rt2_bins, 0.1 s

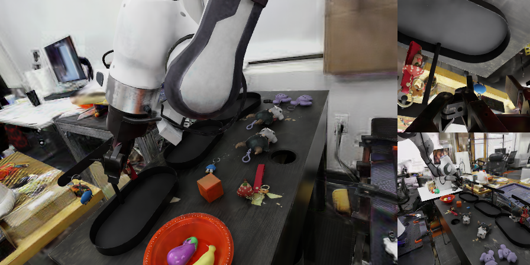R 654 313 184, 48 22 -85, -47 88 -4, 45. Camera 243 539 449, 54 -70 -46, -84 -50 -22

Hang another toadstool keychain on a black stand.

0 125 125 127 124 134 129 139
